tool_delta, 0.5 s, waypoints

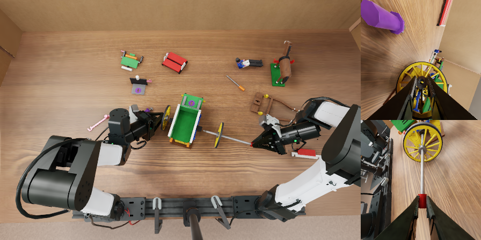R 269 730 158, -79 60 -13, 25 51 83, 16. L -75 730 260, 69 43 58, 15 -87 48, 23. Camera 791, 0 95 32, 100 0 0

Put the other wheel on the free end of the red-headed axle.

R500500500500500500484 L497496497501500500477
